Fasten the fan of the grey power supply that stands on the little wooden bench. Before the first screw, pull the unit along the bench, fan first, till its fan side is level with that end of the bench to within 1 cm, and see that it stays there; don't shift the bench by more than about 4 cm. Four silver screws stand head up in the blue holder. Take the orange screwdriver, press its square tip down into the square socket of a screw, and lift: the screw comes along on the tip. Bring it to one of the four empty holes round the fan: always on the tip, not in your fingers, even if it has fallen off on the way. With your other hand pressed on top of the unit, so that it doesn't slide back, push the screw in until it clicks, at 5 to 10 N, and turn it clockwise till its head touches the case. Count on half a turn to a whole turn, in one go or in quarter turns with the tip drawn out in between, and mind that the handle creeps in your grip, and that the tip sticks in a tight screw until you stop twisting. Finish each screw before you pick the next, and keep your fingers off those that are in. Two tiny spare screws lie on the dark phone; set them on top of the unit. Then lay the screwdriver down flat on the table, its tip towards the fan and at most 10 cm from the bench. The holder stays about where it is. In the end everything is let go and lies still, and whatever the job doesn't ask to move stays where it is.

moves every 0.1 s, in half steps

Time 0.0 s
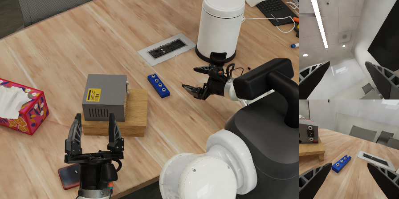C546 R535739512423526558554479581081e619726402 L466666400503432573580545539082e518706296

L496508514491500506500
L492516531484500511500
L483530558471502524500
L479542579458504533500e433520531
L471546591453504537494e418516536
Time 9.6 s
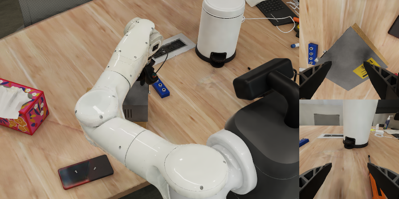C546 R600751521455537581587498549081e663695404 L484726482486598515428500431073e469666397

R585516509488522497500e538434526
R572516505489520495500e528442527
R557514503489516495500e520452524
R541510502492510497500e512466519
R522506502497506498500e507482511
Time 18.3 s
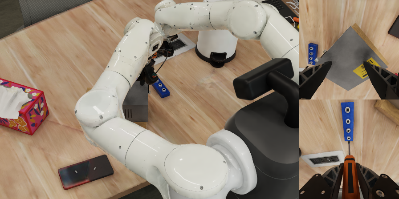C546 R502732538481589541410501456024e568642462 L484726482486598515428500431073e469666397

R503502499497476501490
R504502500497484501490
R504502500500490500490
hold
hold
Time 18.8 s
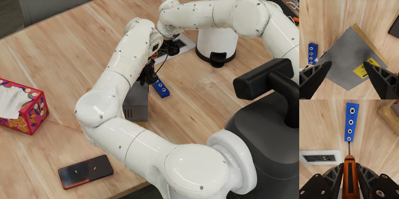C546 R502732538476589538416500446024e570642463 L484726482486598515428500431073e469666397

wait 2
R500506500
R500512500
R500516500
R501518498
R498514499
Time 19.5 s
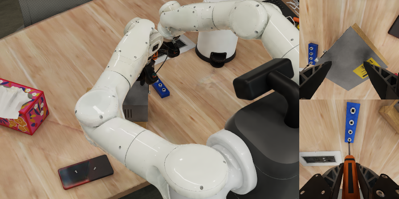C546 R503735539476589539415500447024e569643463 L484726482486598515428500431073e469666397

R498512499
R498510499
R498510499
R498510499
R498512499e485504493
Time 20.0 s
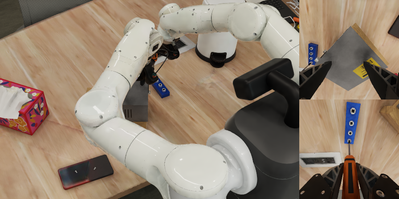C546 R502737538475589538415499447024e569645463 L484726482486598515428500431073e469666397

R498512499e485504493
R502510501
R500506500
hold
hold
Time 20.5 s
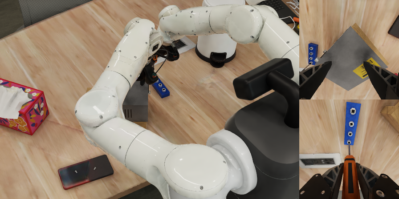C546 R502739538476589538416500447024e567645462 L484726482486598515428500431073e469666397

hold
hold
R497504501
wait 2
R500496500
R500494500
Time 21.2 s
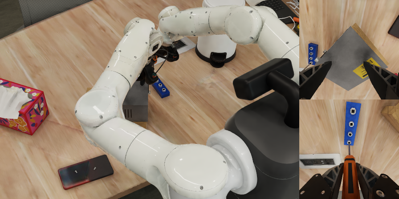C546 R502739538476589538416500446024e567646462 L484726482486598515428500431073e469666397

R500494500
R500494500
R500492500
R500492500e491492492
R500490500e491492492
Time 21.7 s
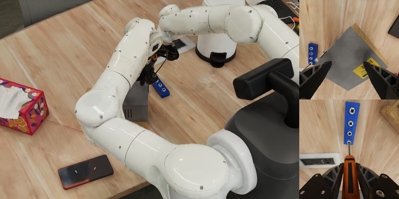C546 R502738538475589538415500447024e567645461 L484726482486598515428500431073e469666397

R502490501
R500490500
R501490498
R501490498
R500490500
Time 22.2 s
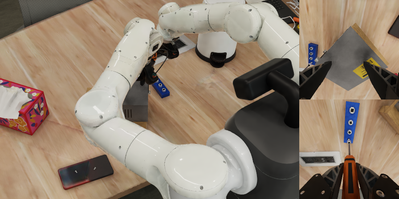C546 R502735538475589539416500446024e566643461 L484726482486598515428500431073e469666397

R503486499
R503482499
R502480501
R501480498
R501488498
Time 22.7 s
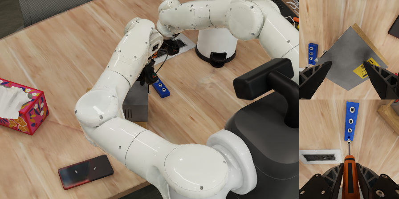C546 R502731539476589539416500446024e567640460 L484726482486598515428500431073e469666397

R501494498
hold
hold
R504482498 L500500500502496504500
R504464498497502501490 L499500502507492507500
R544444487489512517490 L500502500511490512500
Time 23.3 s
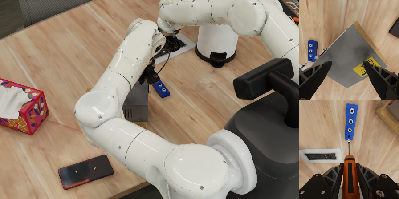C546 R504727538474589537415497448024e571636460 L484725483481596518431500428073e469666396

R584436472481520530490 L499504497511488512500e490470494
R624442460473528539490 L504508498510490511500e492462497
R633452447469532549490 L491502499511490516500
R646466438466534550490 L497510498506494509500
R642470433467532548490 L502516497
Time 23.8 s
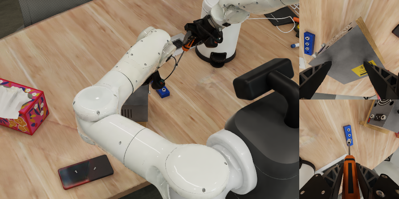C546 R536715527448582526415453479024e611618459 L484727483471593524437501422073e468662396

R630478429466532550490 L500514500e501472503
R624486424465534551490 L500510500e502462504
R603504416467536552490 L493502500
R582514408467534552490 L498506499
R543540395465534551490 L501506498
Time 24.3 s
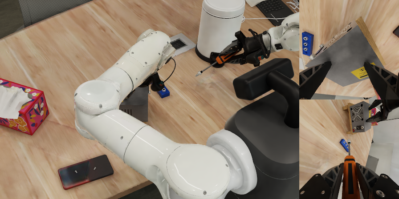C546 R563715507423558526446418521024e651627445 L483729483471593524438501422073e468658396

R516558389465536551490 L501504498e504476505
R472582387469528542490 L501504498e504470505
R440596396473522535490 L501504498
R414590403477518533490 L501504498
R409588412479518529490 L501504498
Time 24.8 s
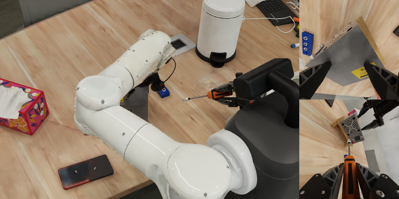C546 R551737482413536535484414549024e661657442 L483729483471593524438501422074e468655396

R408572428484516525490 L501504498e505476503
R413566440484514521490 L501504498e507472504
R420542461490510515490
R426526475494506510490 L501504498
R446508492498502506490 L501504498
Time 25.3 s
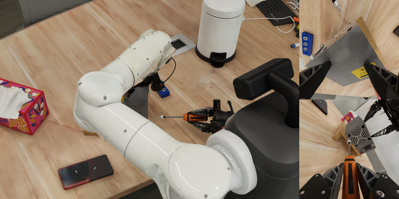C546 R531749470412528540500418558024e657693430 L483729483471593524437501422074e469652397

R462500497 L501504498
R482496503 Le505478503
R493496500 Le505478503
hold
L501504498
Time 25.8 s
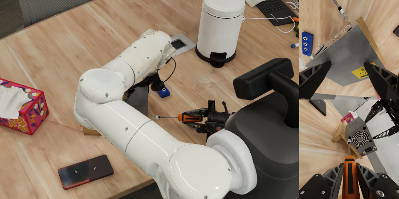C546 R528749470412527540501418558024e655697429 L483729483471593524437501422074e469650397

L501504498
L501504498
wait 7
R496496502499498502490 L500510496
R493496503499496502490 L503516492498500499500
R490498505 L505520489496502500500
R488500504 L507526485494502498500
R486500503 L505526484494500498500
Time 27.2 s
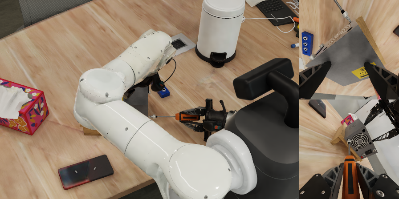C546 R525748470411526538500419558024e653698430 L483729483470592524437500422074e469650397

R486502503 L504524486495500497500
R486500503 L504524486495500497500e507484504
R489500502 L504524486495500497500e507482504
R490500501 L504524486
R492502502 L504524486
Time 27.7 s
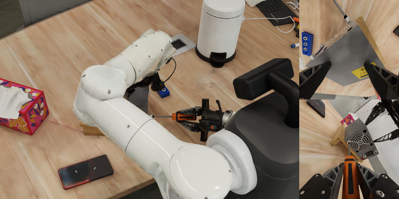C546 R522749471411527538500418558024e652700430 L483729483470592524437500422074e470648397

R493500500 L504524486
R493500500 L504524486
L504524486
L504524486
R501498498 L504524486
R503498499 L504524486
R503498499492500502490 L504524486
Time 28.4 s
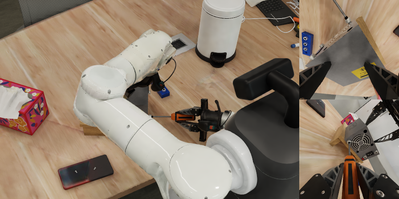C546 R522749471411527538500419559024e651701430 L483729483470592524437500422074e470648397

R501498498483500501490 L504524486
R500498500465500499490 L504524486e507488504
R500498500451500502490 L504524486e507486504
R500496500445500501490 L504524486
R502496501441500500490 L504524486
